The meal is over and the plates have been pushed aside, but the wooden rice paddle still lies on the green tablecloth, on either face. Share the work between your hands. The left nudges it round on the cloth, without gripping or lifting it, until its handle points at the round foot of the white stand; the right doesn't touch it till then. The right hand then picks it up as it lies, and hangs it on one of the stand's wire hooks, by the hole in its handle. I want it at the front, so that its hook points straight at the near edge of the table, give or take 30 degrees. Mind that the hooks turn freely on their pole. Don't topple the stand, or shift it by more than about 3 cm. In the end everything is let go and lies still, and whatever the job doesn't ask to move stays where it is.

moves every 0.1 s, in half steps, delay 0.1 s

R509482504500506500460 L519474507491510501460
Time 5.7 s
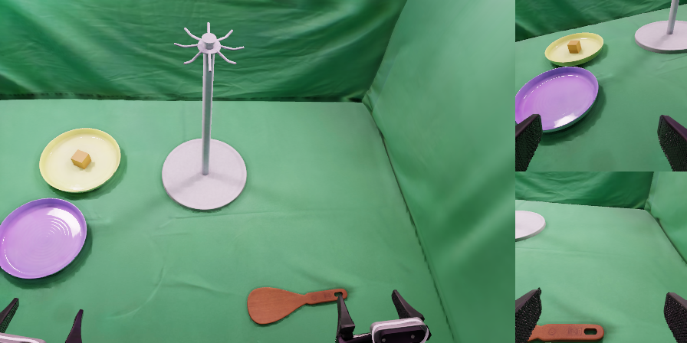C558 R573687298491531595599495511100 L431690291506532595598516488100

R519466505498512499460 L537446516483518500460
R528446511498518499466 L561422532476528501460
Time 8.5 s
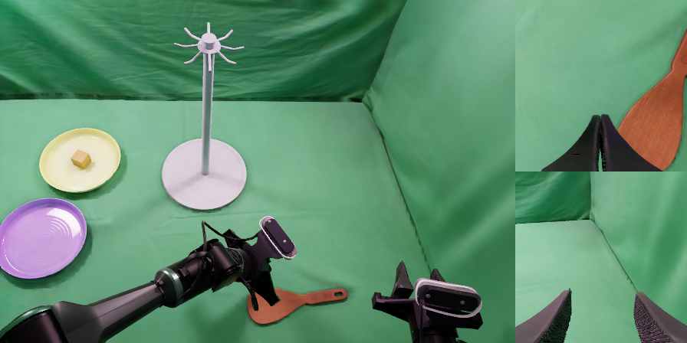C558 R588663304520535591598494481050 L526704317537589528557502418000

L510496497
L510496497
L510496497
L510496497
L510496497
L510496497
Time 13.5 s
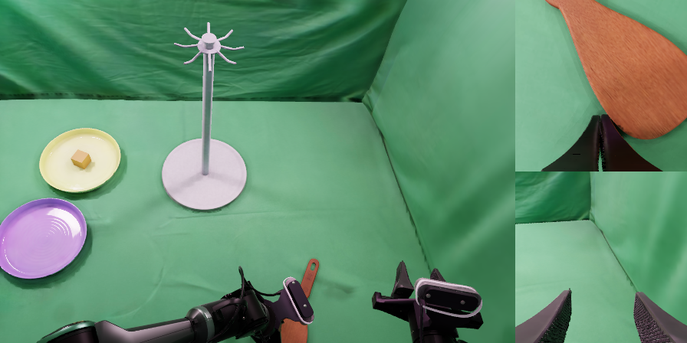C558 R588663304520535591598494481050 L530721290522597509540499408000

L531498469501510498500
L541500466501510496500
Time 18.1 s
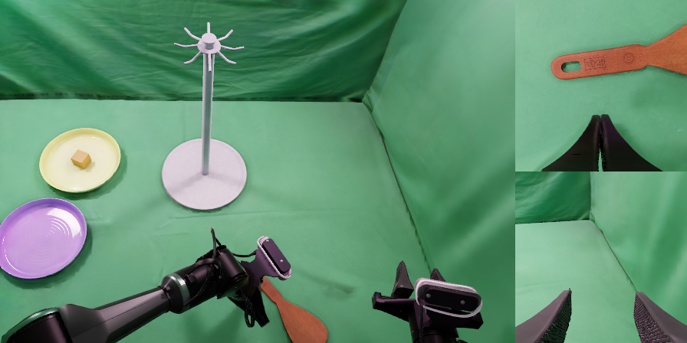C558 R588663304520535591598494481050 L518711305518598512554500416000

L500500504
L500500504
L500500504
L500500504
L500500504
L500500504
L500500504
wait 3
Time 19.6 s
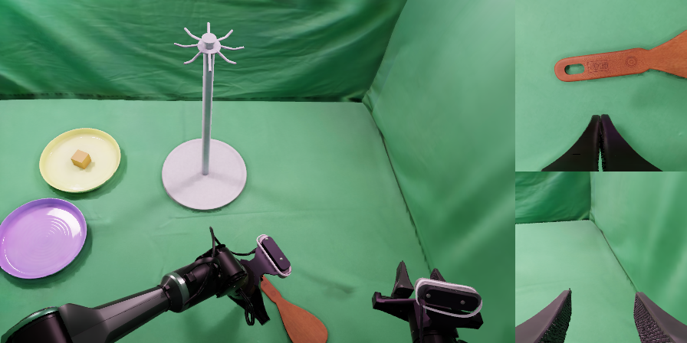C558 R588663304520535591598494481050 L518711307519597513556500417000

L498560510
L503554510499500502500
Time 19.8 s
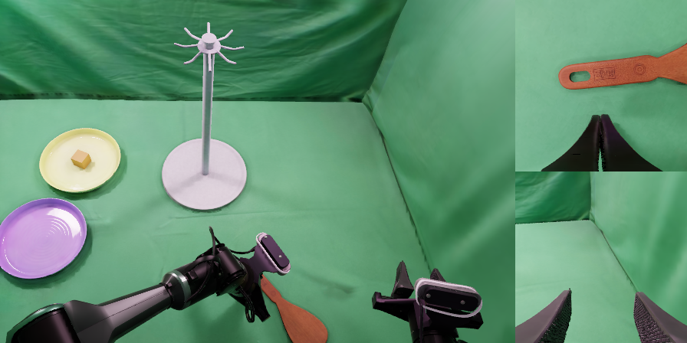C558 R588663304520535591598494481050 L518714308520597513557500418000

L508542512500500500500
L516526515503500499500
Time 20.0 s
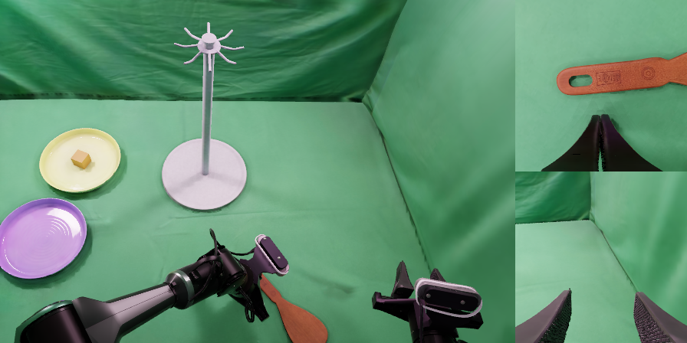C558 R588663304520535591598494481050 L519718309519597513557500418000

L519516518503500499500
L525506525503500497500
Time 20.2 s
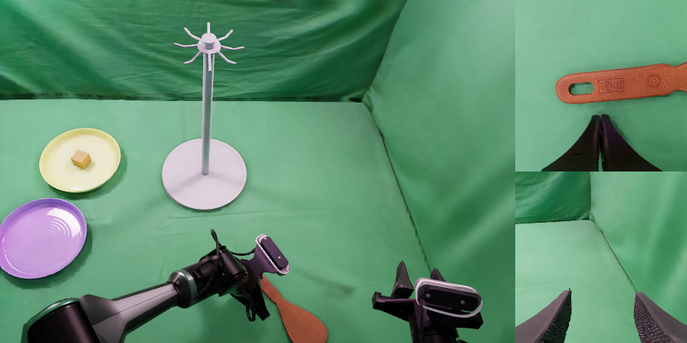C558 R588663304520535591598494481050 L520720310520597514557500418000

L526502527504500495500
L526502527
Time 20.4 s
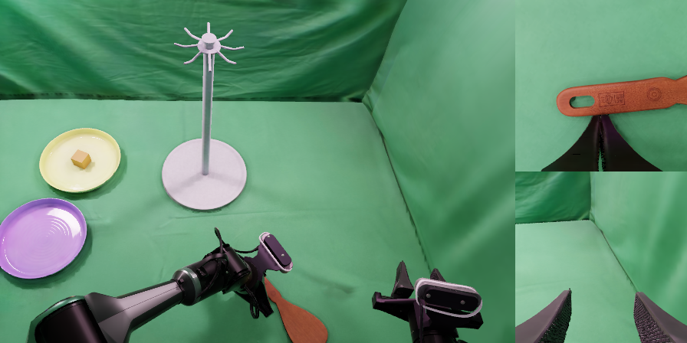C558 R588663304520535591598494481050 L522720312521597515557500418000

L524502526501500496500
L517504517
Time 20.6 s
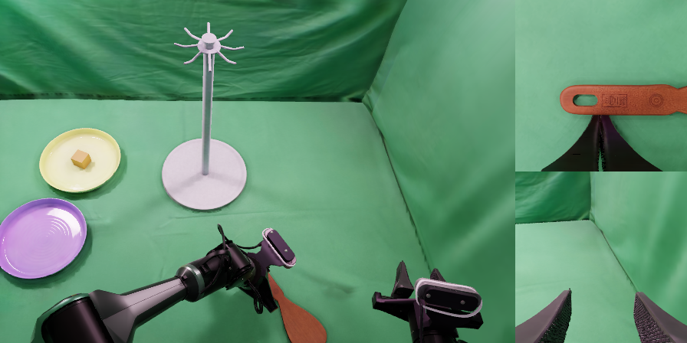C558 R588663304520535591598494481050 L524720314522596516558500418000

L506506507
L501510498
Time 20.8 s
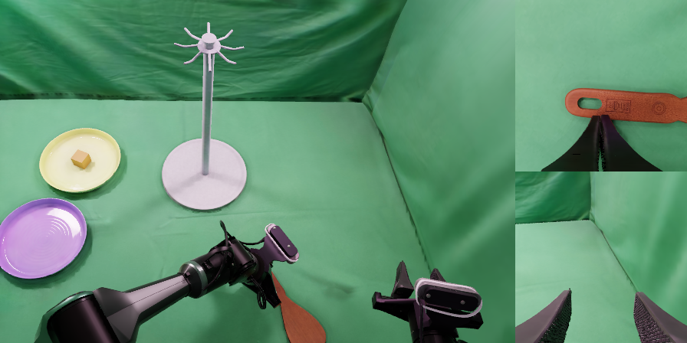C558 R588663304520535591598494481050 L526719317524596517558500419000

L500510496
L500510496
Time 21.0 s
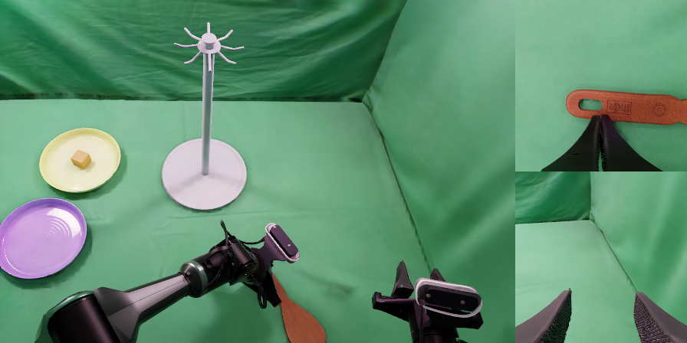C558 R588663304520535591598494481050 L526719317524595518558500419000

L498510495
L500510496
L500510496
L500510496
L498510495
L500510496
L498510495
L498510495
R482510514488490504500 L488484491499500502500
R461520528474480507500 L479458488
R440532539460470508500 L451418488503496499500
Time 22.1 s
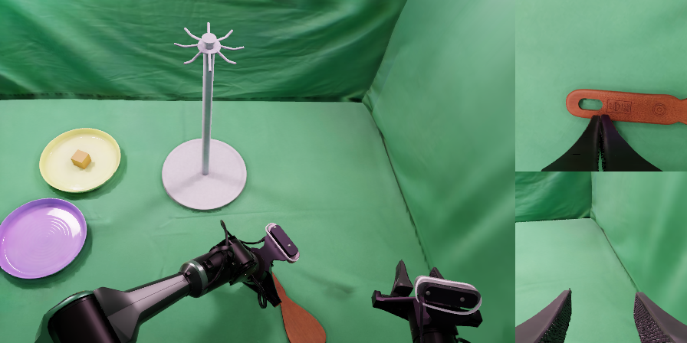C558 R587663305517539591598494484050 L526719317524596517558500419000

R426540542451466509500 L429386490506494496500
R418548539448466506500 L405376496511488494500
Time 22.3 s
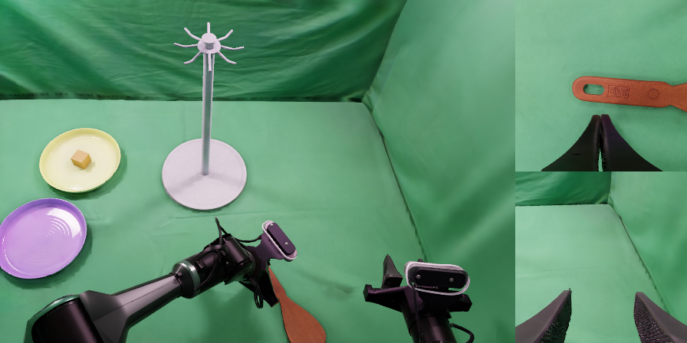C558 R581666309507549587600496494050 L522712316525595518559500419000

R415554536448466501500 L392380497514484491500
R410560527448466497500 L378394494517482489500
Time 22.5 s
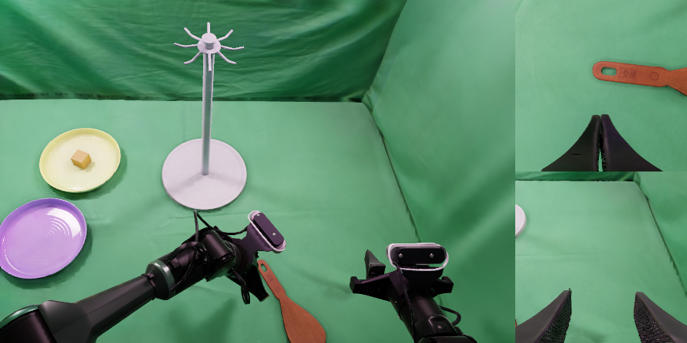C558 R576668312499559581600498502050 L517703316527594521561501421000

R406566522446464494500 L371404491517480489500
R404572510448464491500 L364414486520478486500
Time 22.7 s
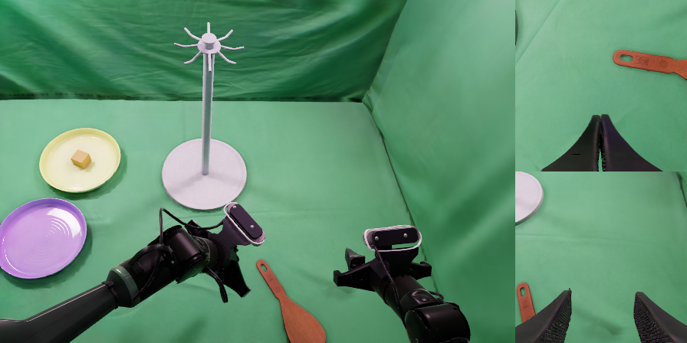C558 R566674316490573567599499515050 L505691316529591529566503425000

R400576502449466489500 L361422483523476485500
R397586490448466484500 L356436472527476485500
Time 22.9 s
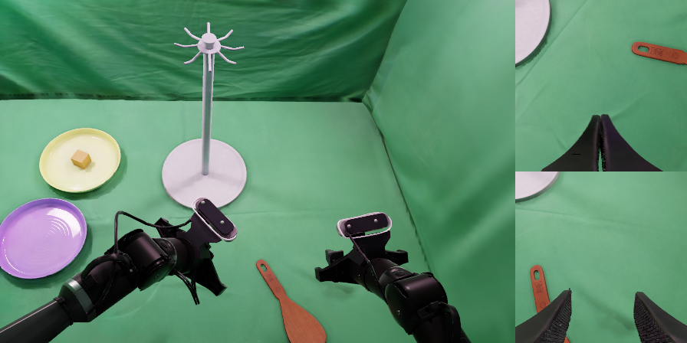C558 R560679317487581558597499523050 L496685315530589534570504428000

R395594483449466482500 L357446466530474484500
R402602471453468482500 L356464457534472485500
